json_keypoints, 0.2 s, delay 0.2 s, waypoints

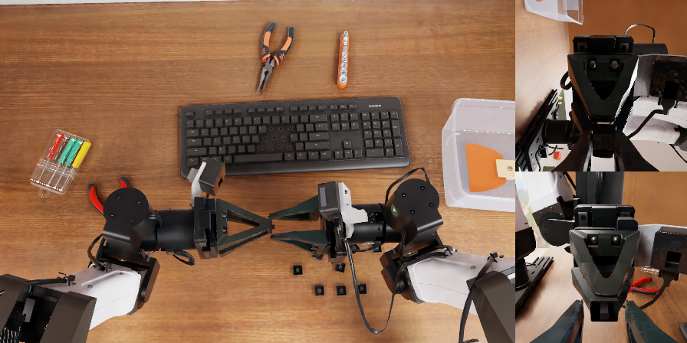R 218 -8 186, 0 100 0, 100 0 -1, 28. L 218 17 187, 1 -100 -1, 2 -1 100, 15. Camera 27 35 897, 36 -2 -93, -3 -100 1
{"right": {"points": [218.2, -127.7, 187.0, 193.9, -7.8, 186.7, 241.6, -7.6, 186.1]}, "left": {"points": [217.4, 136.9, 187.7, 218.5, 16.8, 204.2, 217.8, 17.0, 169.4]}}

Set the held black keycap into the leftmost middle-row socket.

{"right": {"points": [217.9, -140.5, 182.3, 194.3, -20.5, 181.9, 240.9, -20.4, 181.4]}, "left": {"points": [225.3, 146.6, 180.9, 226.5, 26.5, 196.3, 225.8, 26.6, 164.5]}}
